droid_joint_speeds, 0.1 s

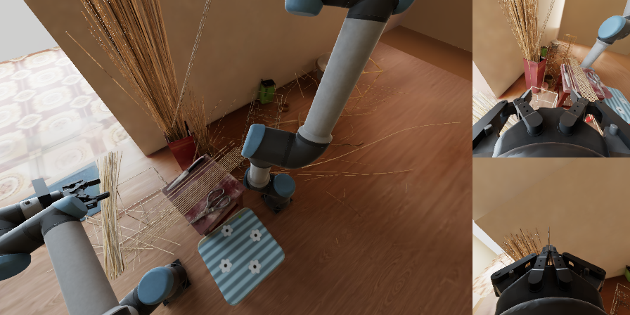R joints -235 -99 29 -85 -30 4, 418 -338 1002, 97 12 -22, 2 -91 -42, 3. L joints -172 -109 111 -92 -153 79, 358 311 452, 11 -88 -46, -96 -22 18, 85. Camera -143 65 1075, 42 -31 -85, -60 -80 0

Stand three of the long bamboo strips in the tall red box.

[0.44, 0.02, 0.45, -0.45, -0.04, -0.21, 1.00, 0.00, 0.00, 0.00, 0.00, 0.00, 0.00, 0.00]
